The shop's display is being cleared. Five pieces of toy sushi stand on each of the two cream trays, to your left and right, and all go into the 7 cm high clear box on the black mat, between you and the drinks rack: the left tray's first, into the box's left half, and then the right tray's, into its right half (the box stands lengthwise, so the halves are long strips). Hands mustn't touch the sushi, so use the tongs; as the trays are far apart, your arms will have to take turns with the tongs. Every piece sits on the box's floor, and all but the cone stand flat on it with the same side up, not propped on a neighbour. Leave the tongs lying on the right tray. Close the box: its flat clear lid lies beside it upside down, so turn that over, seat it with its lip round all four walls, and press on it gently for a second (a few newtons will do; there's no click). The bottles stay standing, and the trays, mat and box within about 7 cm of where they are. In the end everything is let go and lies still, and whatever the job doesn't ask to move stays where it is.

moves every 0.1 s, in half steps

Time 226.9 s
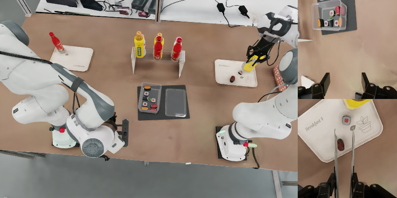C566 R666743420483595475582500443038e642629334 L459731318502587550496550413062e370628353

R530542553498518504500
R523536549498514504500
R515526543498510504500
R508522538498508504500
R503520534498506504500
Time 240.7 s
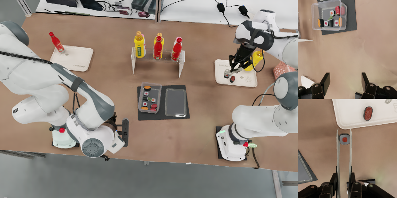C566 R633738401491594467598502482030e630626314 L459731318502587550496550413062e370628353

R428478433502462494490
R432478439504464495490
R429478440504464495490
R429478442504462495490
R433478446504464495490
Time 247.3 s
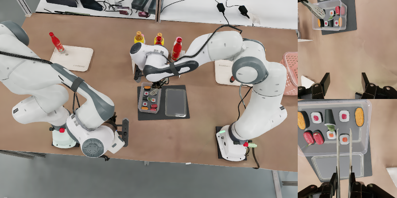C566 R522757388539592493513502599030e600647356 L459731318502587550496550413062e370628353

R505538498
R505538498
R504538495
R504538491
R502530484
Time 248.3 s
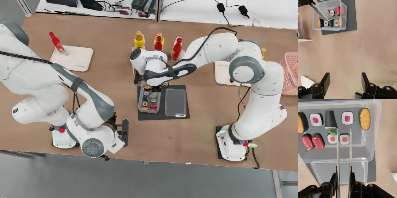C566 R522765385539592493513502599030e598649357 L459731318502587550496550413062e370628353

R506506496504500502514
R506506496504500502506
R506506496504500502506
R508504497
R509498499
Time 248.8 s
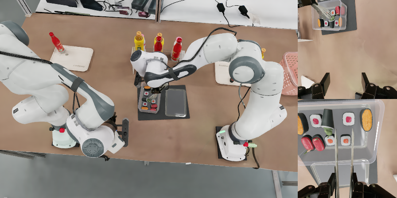C566 R522767384539592493513502599036e598649357 L459731318502587550496550413062e370628353

R507492503
R505488504
R503490503
R501492503
R502496501
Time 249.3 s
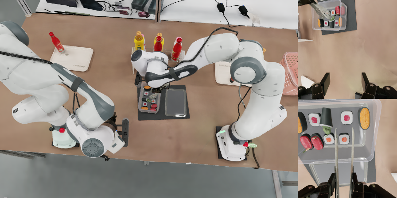C566 R523765385539592495513500599036e599648356 L459731318502587550496550413062e370628353

hold
hold
R501478498
R499452497
R499420497
R500394496
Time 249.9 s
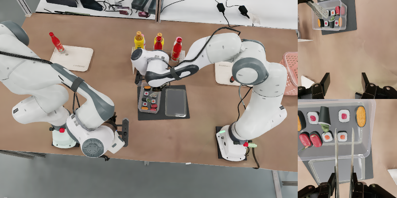C566 R523762386539592497513498599036e599647355 L459731318502587550496550413062e370628353

R499378491493500501500
R501372487490502502500
R530384480490510502500
R558396474488518502500
R581432471488524502500
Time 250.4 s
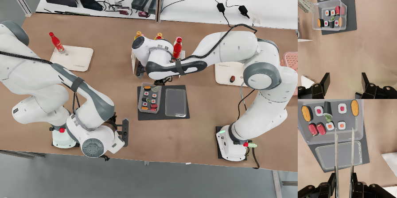C566 R528739385539592495519497598036e606638345 L459731318502587550496550413062e370628353

R597462469490526502500
R605486466493528501500
R578496469493520501500
R575500471494520504500
R574500468495522507500
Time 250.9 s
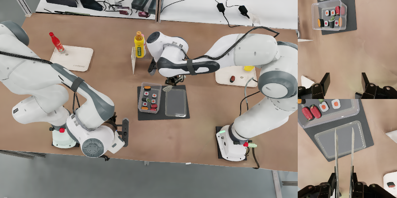C566 R545737382540591488534498594036e615631334 L459731318502587550496550413062e370628353

R582500469495526507500
R566496477497520507500
R569494479498520506500
R570492477497522507500
R580494475497526507500
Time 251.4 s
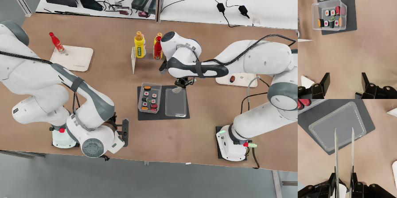C566 R560737378538591481549498587036e620628323 L459731318502587550496550413062e370628353

R558494481497520507500
R563494485497520507500
R564494486497524507500
R574496488496528509500
R582496495496532509500
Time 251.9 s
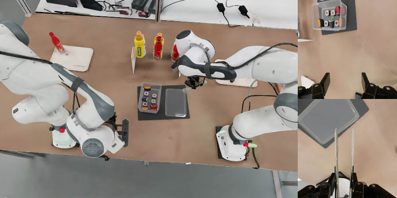C566 R573738377535590476561497579036e624627313 L459731318502587550496550413062e370628353

R585496498498532510500
R582496501498532510500
R579496507498534510500
R576496510498534510500
R572496515498534510500
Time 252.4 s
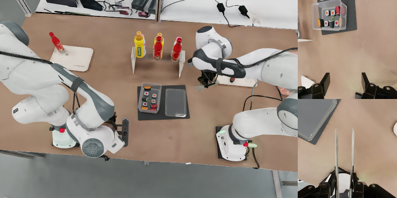C566 R594738379528590468579497562036e627627305 L459731318502587550496550413062e370628353

R570496520501534509500
R570496525501536509500
R566496528501536509500
R567496532500536506500
R569496537500536506500
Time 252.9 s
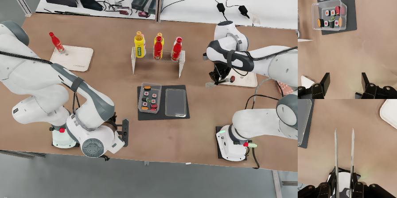C566 R610738383518591462591499542036e628627304 L459731318502587550496550413062e370628353

R567496541500536504500
R571498547501538503500
R574500552500538500500
R572502556498536499500
R573504563496534498500
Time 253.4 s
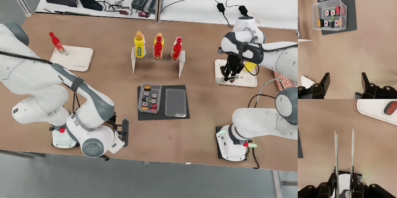C566 R624738388508592461598500521036e629627305 L459731318502587550496550413062e370628353

R572504571496534500500
R573504576496534500500
R575504581494536500500
R578506582494536500500
R578506582494536500500
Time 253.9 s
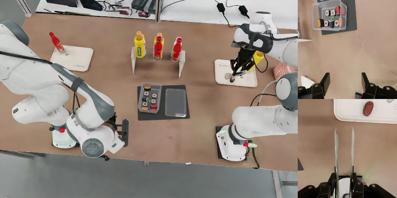C566 R638738396499592460600501498036e632626314 L459731318502587550496550413062e370628353

R578514582493534501500
R578522582493534501500
R570524577494530500500
R558538569494524500500
R545544560494518500500
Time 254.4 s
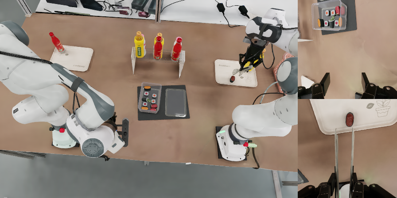C566 R652741405490591461597501477036e637627326 L459731318502587550496550413062e370628353

R533546551494514500500
R527542546494512500500
R521532539496508500500
R514528534496506500500
R511526531
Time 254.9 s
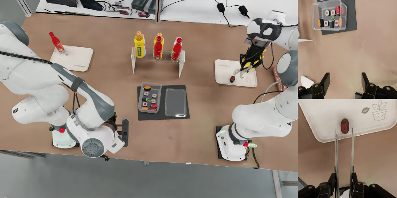C566 R657748409487591460595501470036e640628334 L459731318502587550496550413062e370628353

R508524527
R506526526
R507526525
R507528525
R508526523
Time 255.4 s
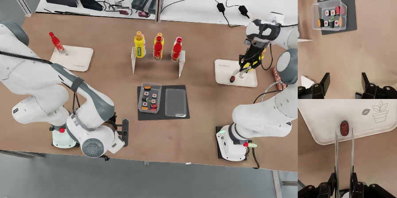C566 R657751410487591460595501470036e641629336 L459731318502587550496550413062e370628353

R508520523
R507516520
R507512520
R507510520
R507510520
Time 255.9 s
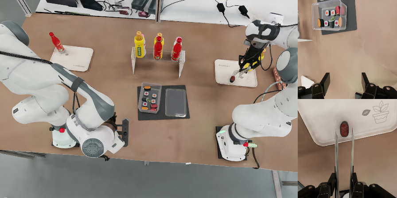C566 R657752411486591460595501470036e641629337 L459731318502587550496550413062e370628353

R505510519
R505508515
R502504510
hold
R499496497
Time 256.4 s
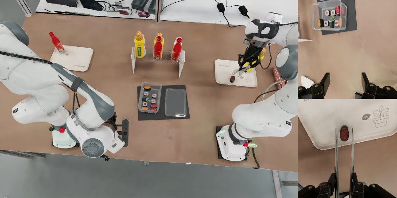C566 R658754414486590460595501469036e643631341 L459731318502587550496550413062e370628353

R496492494
R497492492
R499492493
R500494494
R500494496
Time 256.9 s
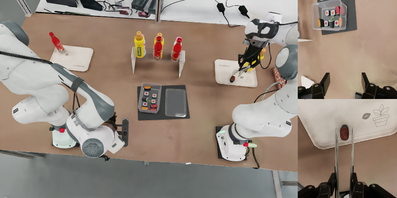C566 R658754413486590459595501469036e643631341 L459731318502587550496550413062e370628353

R500494496
R500494496
R500494496
R500496496
R500498496
R498502495
R498504495
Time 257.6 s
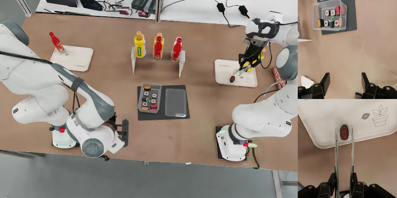C566 R658753413486590459595500469036e643631340 L459731318502587550496550413062e370628353

R498504495
R499504497
hold
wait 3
R498514504500504500500
R497528503497504501500
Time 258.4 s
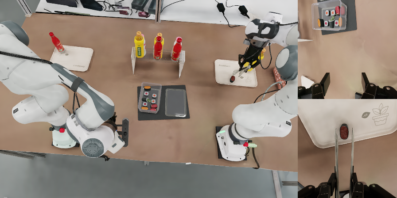C566 R658754413486590459595500469036e643631340 L459731318502587550496550413062e370628353

R496538505495506502500
R495546507494506504500
R496550509494506504500
R497552512495504502500
R496550514497504503500
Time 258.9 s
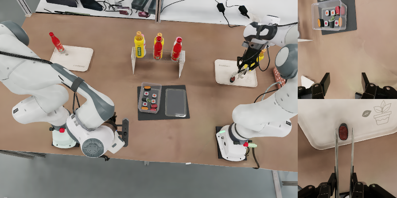C566 R658758412486590458595500468036e643631342 L459731318502587550496550413062e370628353

R499548513
R497538512
R498528510
R498520510
R498516510
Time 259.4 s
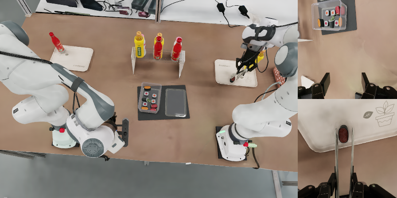C566 R657762412486589458595500468036e644632345 L459731318502587550496550413062e370628353

R498516510
R498514510
R498512510497502503464
R500506511499502502464
R500500511499502502464
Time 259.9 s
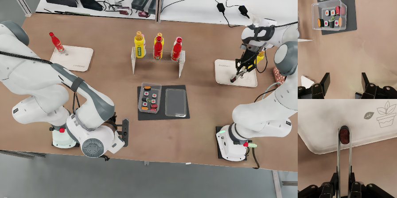C566 R657764412485589457594500467029e645633347 L459731318502587550496550413062e370628353

R499496508499502502471
R497496503499502502471
R496496498499502502471
R495496496
R495496496
